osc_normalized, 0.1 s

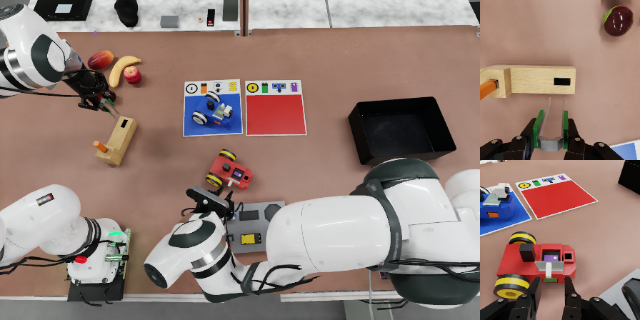R 132 79 139, 66 -37 -65, -46 -89 5, 30. L 439 499 204, -1 -8 -100, 97 -24 1, 37. Camera -56 18 936, 36 1 -93, 0 -100 -2

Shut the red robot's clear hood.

[0.000, 0.000, 0.000, 0.004, -0.003, -0.005, 0.32, 0.002, 0.009, -0.060, -0.006, 0.003, 0.010, 0.19]
